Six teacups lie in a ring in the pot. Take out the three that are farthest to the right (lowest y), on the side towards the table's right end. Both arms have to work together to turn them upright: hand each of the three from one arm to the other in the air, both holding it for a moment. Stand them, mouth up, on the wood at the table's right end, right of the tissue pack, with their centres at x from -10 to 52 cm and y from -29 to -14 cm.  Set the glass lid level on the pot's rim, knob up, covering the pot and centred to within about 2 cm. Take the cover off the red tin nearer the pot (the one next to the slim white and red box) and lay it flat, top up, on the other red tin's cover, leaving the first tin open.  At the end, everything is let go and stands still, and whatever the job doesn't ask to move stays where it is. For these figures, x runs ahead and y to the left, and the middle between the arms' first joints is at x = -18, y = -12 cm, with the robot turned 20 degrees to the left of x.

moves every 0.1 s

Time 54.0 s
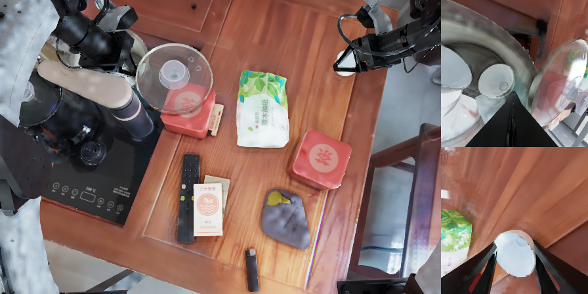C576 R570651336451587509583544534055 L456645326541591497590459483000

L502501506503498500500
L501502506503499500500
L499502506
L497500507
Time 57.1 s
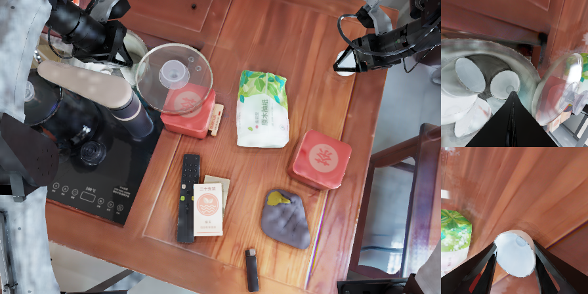C576 R570651336451587509583544534055 L452643331542591500589458484000

L490494503502491496500
L487494503502489497500
L486494506503488498500
L488493508504488497500
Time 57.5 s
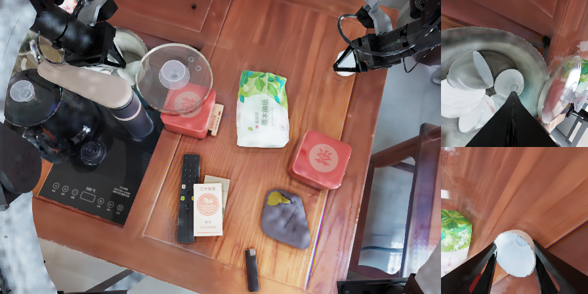C576 R570651336451587509583544534055 L448643330545589504589455492000

L490492508504488497500
L496489507504491497540
L501484507505495497540
L504482506505497498540
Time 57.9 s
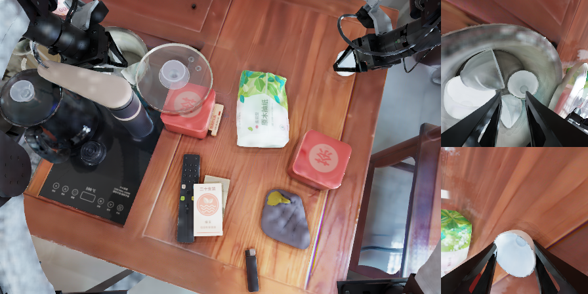C576 R570651336451587509583544534055 L445646331547588507588453499042

L504481505505498498523
L502483503504498500516
L499486502503498501505
L497489502503498502500
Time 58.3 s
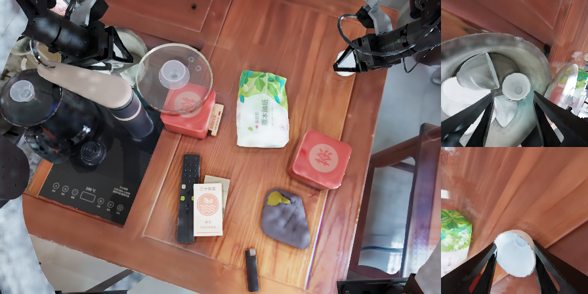C576 R570651336451587509583544534055 L446643332548587510588452499061

L498490502
L500492501
L503498501
L505504500
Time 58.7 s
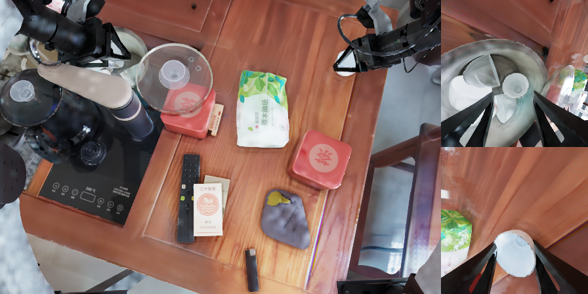C576 R570651336451587509583544534055 L446642332546588512588453499061

L507508499
L508509499
L508505500
L507505501
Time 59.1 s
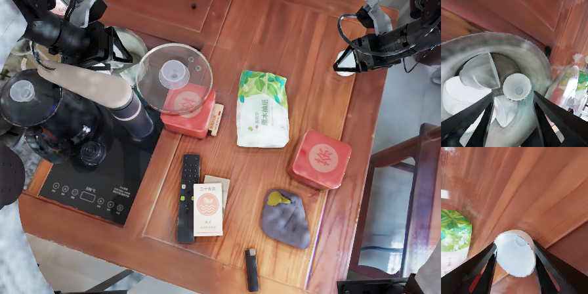C576 R570651336451587509583544534055 L446644332547588512588453500061

L508507500
L508507500
L507506499
L506504500
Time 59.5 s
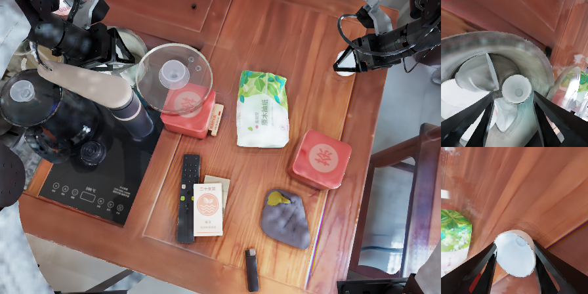C576 R570651336451587509583544534055 L447645332547588513588453500061

L505504499
L505503499
L505503499
L504503499
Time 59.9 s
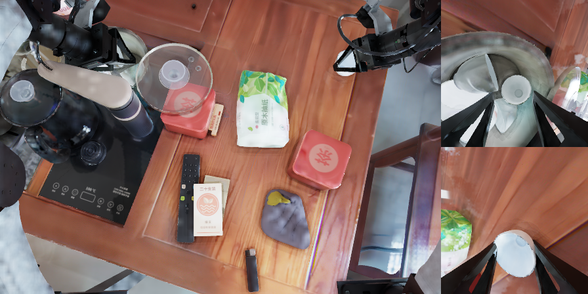C576 R570651336451587509583544534055 L448645332547588513588453500061

L504503499
L503503499
L502502499
L501502499
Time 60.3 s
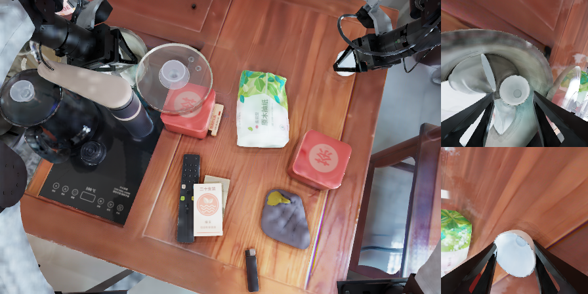C576 R570651336451587509583544534055 L448645332547588512588453499061

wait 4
L501503500
L503506499
L504508499
L505508499
L504507500
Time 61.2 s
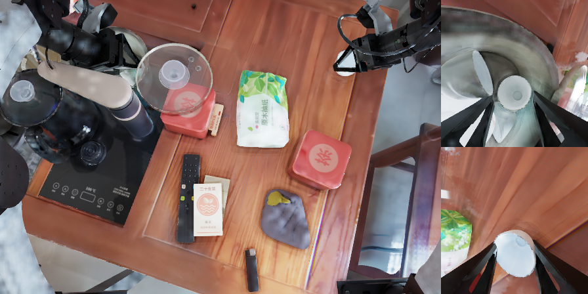C576 R570651336451587509583544534055 L450648331547587511588453499061

L503506500
L503505500
L504505500
L504506500
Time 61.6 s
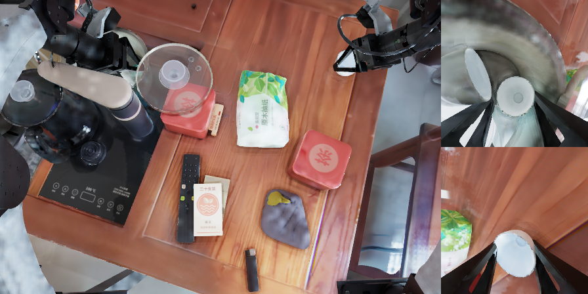C576 R570651336451587509583544534055 L451650331547587512588452499061

L504506500
L504506499
L504506499
L503506498
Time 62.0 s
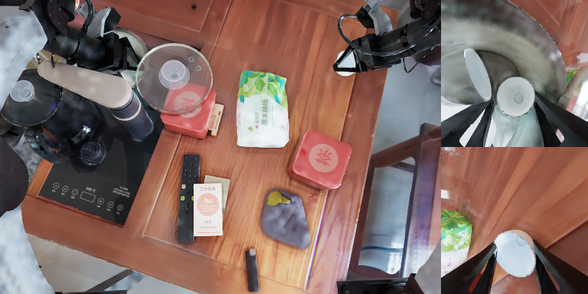C576 R570651336451587509583544534055 L451650331547587513588453499061

L503506498
L500500500500500500500
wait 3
L502500500
L503500501
L503501501500500500495
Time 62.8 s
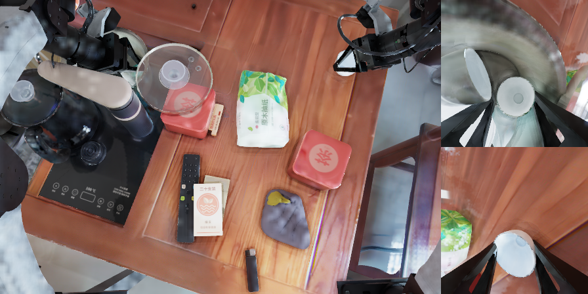C576 R570651336451587509583544534055 L451650331547587513588453499060

L503500501500500500495
L503500501500500500491
L502500501500500500491
L502500501500500500491
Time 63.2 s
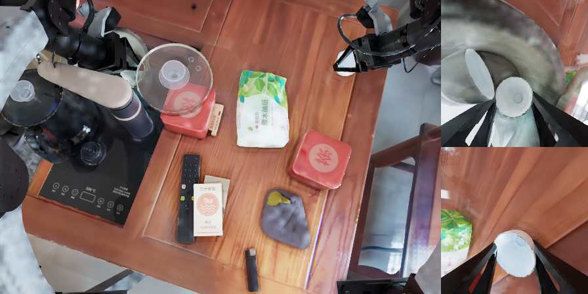C576 R570651336451587509583544534055 L451650331547587513588453500054

L502501501500501500491
L502501501500501500495
L502500501500501500495
L502500501500500500495
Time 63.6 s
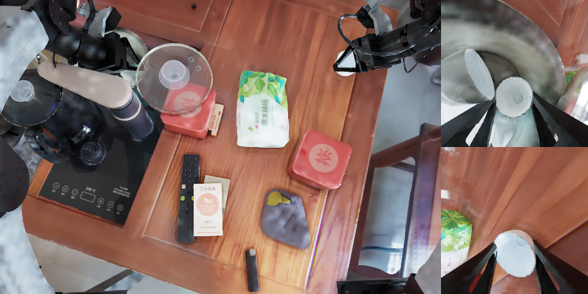C576 R570651336451587509583544534055 L452650331546588513588453500053

L501500501500500499506
hold
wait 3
L501498501
L500495501
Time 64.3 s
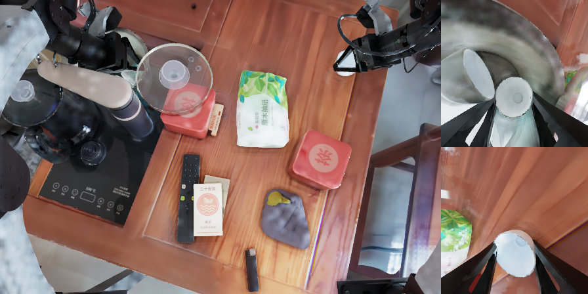C576 R570651336451587509583544534055 L452650331546588513588453500053

L500493501
L500491501
L499490501
L498490501
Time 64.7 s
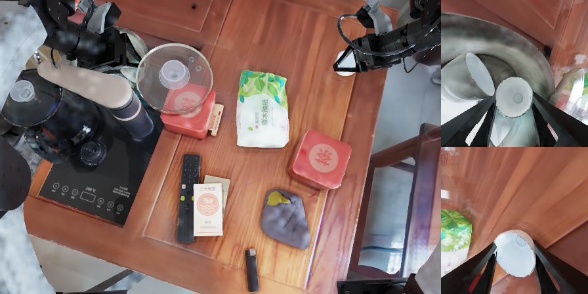C576 R570651336451587509583544534055 L452647332547587513588453499053

L498494500
L498498499
L497500498
L497501497
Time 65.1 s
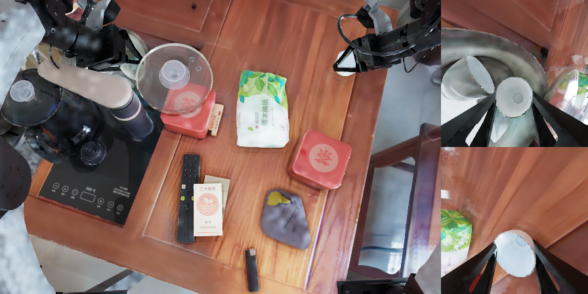C576 R570651336451587509583544534055 L452646333548587514588452499053

L497501497
L497501498
L497501498
L497501498
L497501498
L498501498
L498501498
hold
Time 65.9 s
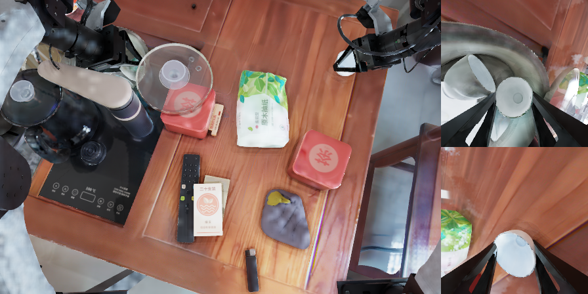C576 R570651336451587509583544534055 L452646332547587513588452499053

hold
hold
hold
R500500500501500500514 L497491501
R500500500501500501511 L495482503
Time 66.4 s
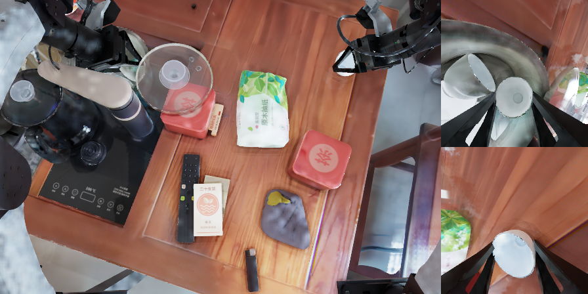C576 R570652336451587509584543533063 L452645332547587512588452499053

R504491500501500501506 L493473505502501501500
R508482500 L490469506502501501500
R509471497501500500500 L489468504506505505500
R510461496502500499500 L488469503509509509500
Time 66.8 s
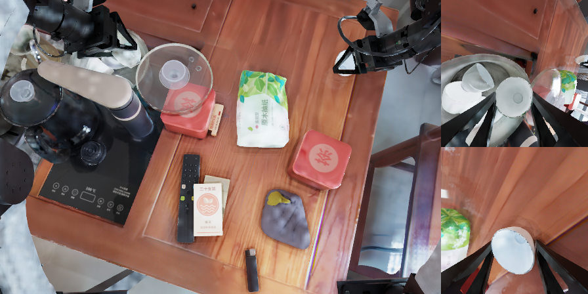C576 R571651335452587508584543532066 L451635335547587516588454494053

R506451495503500498500 L489467501515514515500
R501443493504500497500 L491460503521519518500
R488437490504499499500 L496451502529524520500
R476435488504499501500 L504436500536528519500
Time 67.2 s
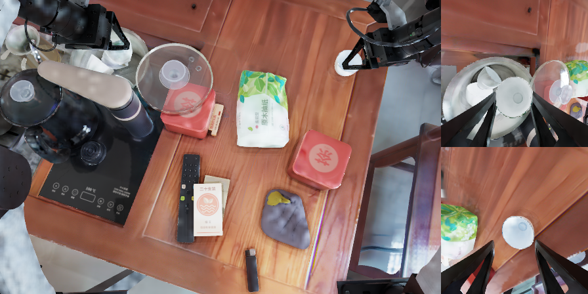C576 R572642333455589507586540532066 L449630334537591520591468473054

R463440485502499503500 L519433493540532515500
R455447483500499505500 L530437492544534511500
R453452483499499506500 L544455489541534504500
R454453483498500508500 L553469488537533499500
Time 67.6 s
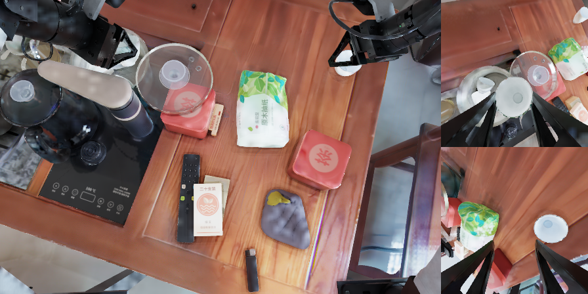C576 R559633328455589504585542533066 L459618325539586533577489437054

R452454483498500509500 L561479490533531493500
R450453483498500510500 L565483489530529490500
R448454481498499511500 L567483490528527488500
R447456481498499511500 L569482490527526486500
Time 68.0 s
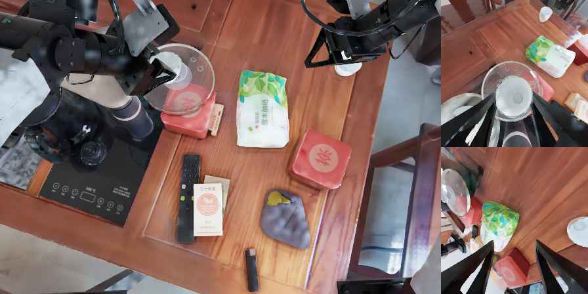C576 R545627324451587498582547532066 L478621318555576534555497416054

R449460480498500511500 L569485491525525486500
R451462481498500510500 L568488490524524487500
R454465482498500509500 L562489493522522488500
R457466483498500509500 L558489498522521489500
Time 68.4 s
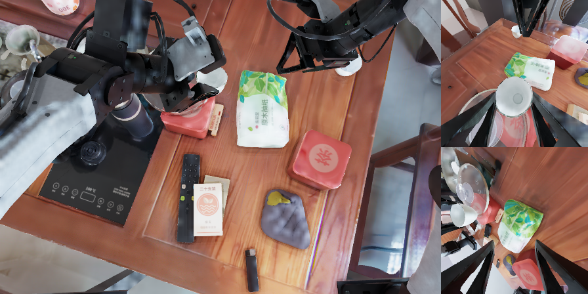C576 R533624319448585493580551531066 L496623312569566530535505407054

R462470485499500509500 L551492502521519490500
R466474486498500508500 L546498501519517492500
R476476491500500507500 L531494503515512494500
R485477495501500507500 L519489504512507495500
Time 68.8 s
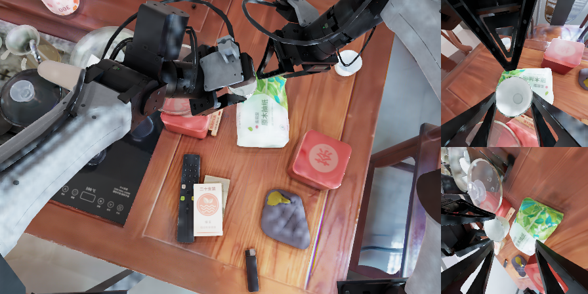C576 R523622314447584490579554530066 L510626310577559524518516403054

R491479498501500506500 L509485506509503495500
R494479499502500506500 L506483507508502495500
R494480499502500506500 L505485507507501496500
R495482498501500506500 L505486506507501496500
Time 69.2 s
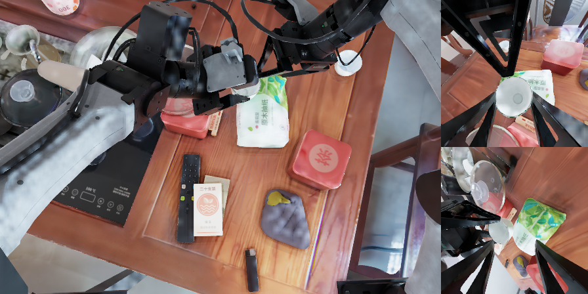C576 R522621314445583490578555530066 L511625311578557524517518403054

R495483499501500505500 L504487505506501496500
R497485499502500504500 L503489504504500497500
R499489499 L501493502503500498500
R500495498 L500495500
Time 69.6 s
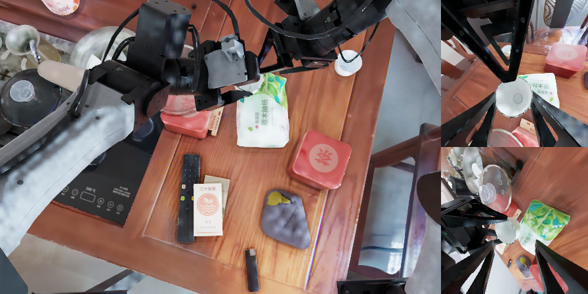C576 R521617314442581491576558530066 L512623312580554526517522404054

R501497499 L500497499
L499498498
R501503500 L499499498
R501504500 L498499498
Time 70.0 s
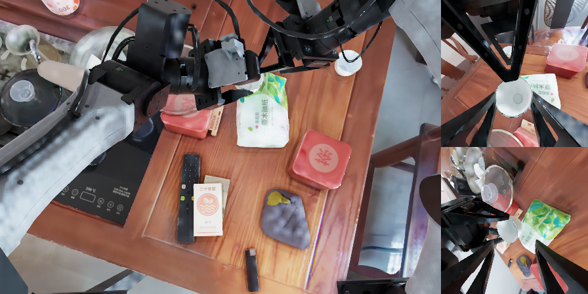C576 R521616314442581491576558530066 L513623313580554527517523404054

R500502500 L499499498
L499499498
L499498499
L499498500
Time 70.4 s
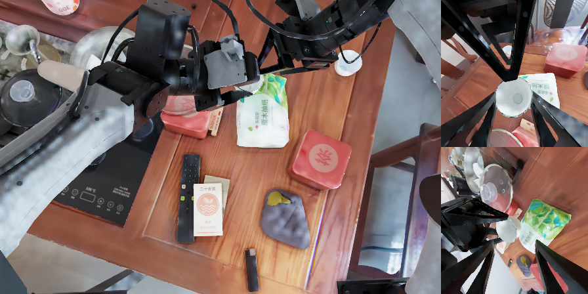C576 R521617314442581491576558530066 L512623312580554527517523404054

L499498500
hold
hold
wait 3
R494504499501501500500
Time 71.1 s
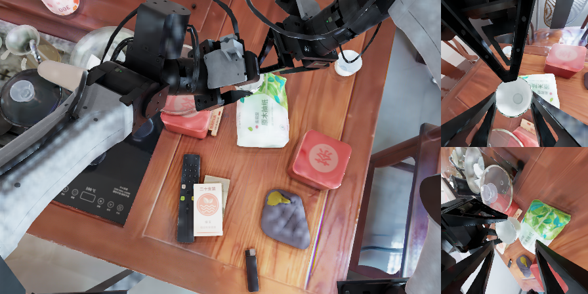C576 R521617314442581491576558530066 L512622312580553527517523404054

R487507498501502501500
R481510497502503502500
R475510498503503503500
R476511501504503503500
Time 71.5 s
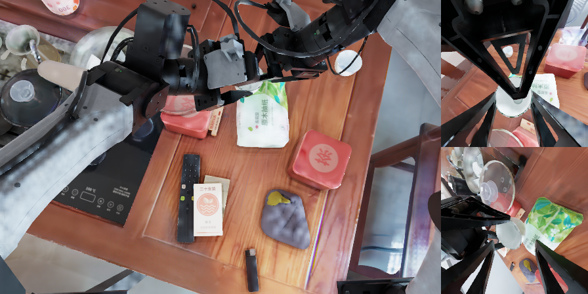C576 R516620311441580492576559528066 L512622312580554527517523404054

R478511504504503503500
R481512506504502502500
R483514506503502502500
R488509506503501501500
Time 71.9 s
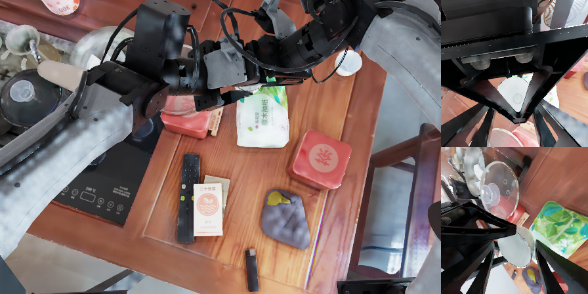C576 R511624311439579494575560528066 L512622312580554527517523404054

R492506505
R496502504502500500495
R497503503501500499495
R497503502501500499491
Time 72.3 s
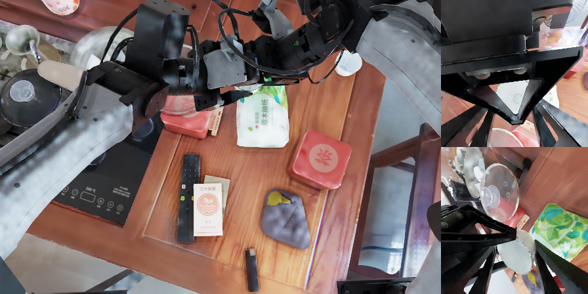C576 R511624312439579496575560528060 L512622312580554527517523404054

R497502501501500500491
R496502501501499500491
R496501500500499501491
R496501500500499501495
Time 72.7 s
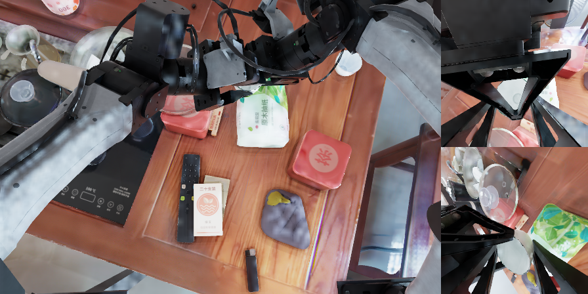C576 R511624312439579496576559528055 L512622312580554527517523404054

R496501500500499501495
R496501500500499501495
R496501500500499501506
R496501500
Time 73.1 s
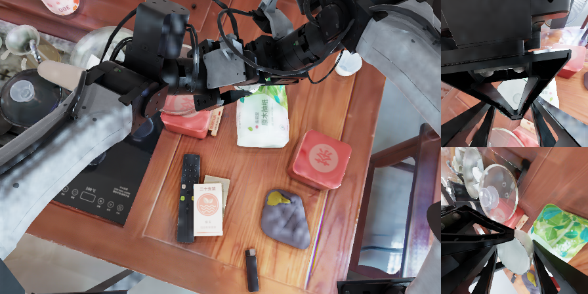C576 R511624312439579497576559528055 L512622312580554527517523404054

R497501500
R497501500
R497501500
R497501500
R498501500
hold
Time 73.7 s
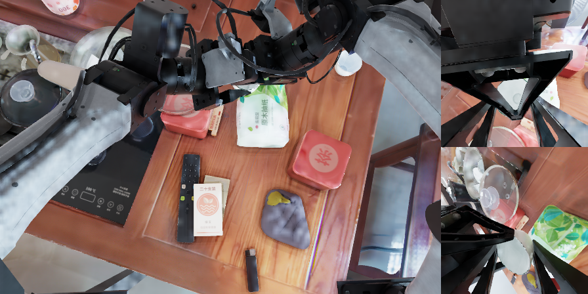C576 R510625312439579497576559528055 L511622312580554527517523404054

hold
hold
hold
hold
hold
L502499500
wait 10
R500500499500500500514
R500500499500500500509
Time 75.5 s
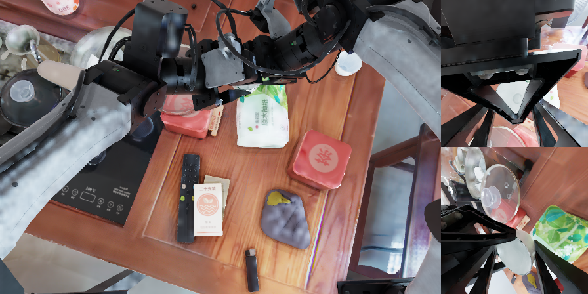C576 R509624312438578496574560529063 L512622312580554527517523404054

hold
R503502502
R503501501
R503501501
R502501501
R500503502
R498505502
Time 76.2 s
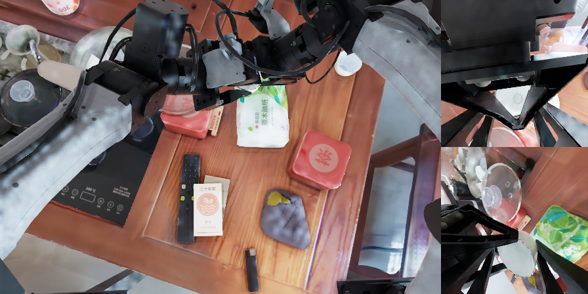C576 R509624312438578495574561529065 L512622312580554527517523404054

R498506503
R498506502
R498506502
R498506502500501499495
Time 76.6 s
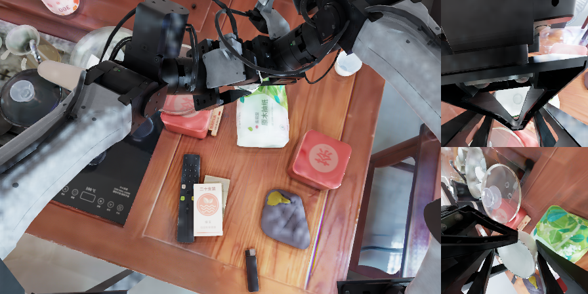C576 R509625312438578496574561529065 L512622312580554527517523404054

R498506502500501499495
R498506502500501499491
R497505501500500500491
R497504500500500500491
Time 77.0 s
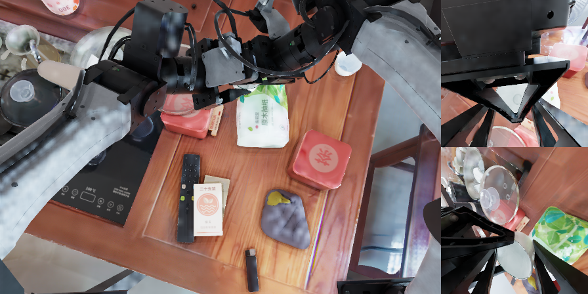C576 R509625313439579497575559528056 L511622313580554527518523404054

R497503499500499500491
R498503499500499500495
R498502499500499500495
R499502499500500500495
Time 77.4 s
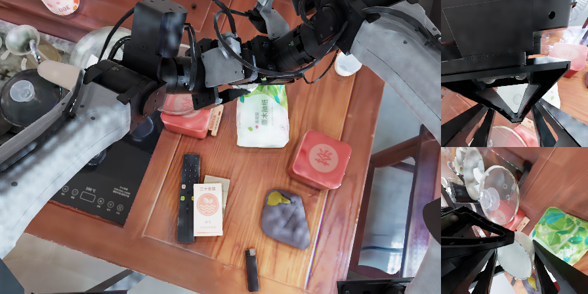C576 R509625313439579497575560528055 L511622313580554527518523404054

R499502499500500500506
L502500499
L502498499
L502497499
L502497499
L502497499
L502497499
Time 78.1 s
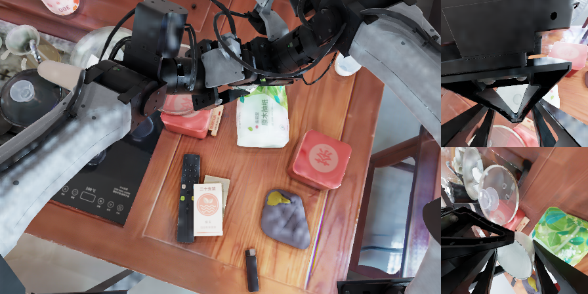C576 R509626313439579497575560528055 L511623313579555527518522404054

L502498499500501500539
L502497499500501500539
R502499500 L498501500499500501523
R510498504 L490507503497497503500
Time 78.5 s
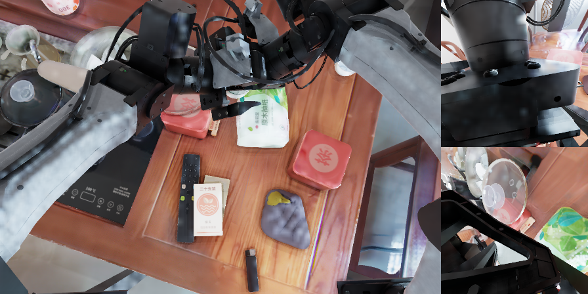C576 R505626311438578495574560531055 L515620311582551525514524404091

R512498505499503499500 L488510503497496503500
R511498505 L489510503497497503500
R520500505 L480503499497497503500
R527502505 L472496494497497503500
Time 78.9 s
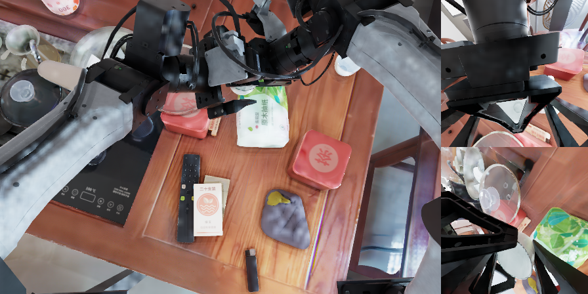C576 R509627313438578497575560528056 L512621312581552526517522404091

R537502506500503499500 L467492500492491500500
R543501507500506499500 L466487507488485497500
R550495507503510499500 L468490518481477493500
R555484510506513500500 L469497524474471491500
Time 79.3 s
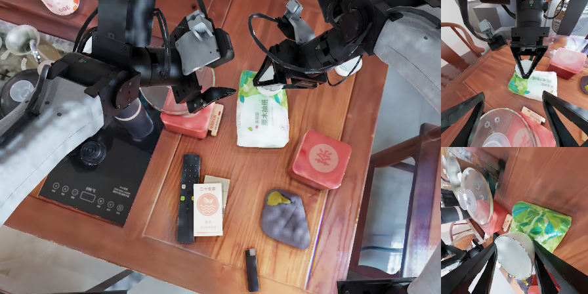C576 R524632315439580498578560517056 L501618316578553533533510406091

R561484513509516500500 L469501529470467490500
R564489517510518499500 L468501532468464489500
R560505518509519498500 L467503534468463488500
R554516519507520497500 L466511533466463488500
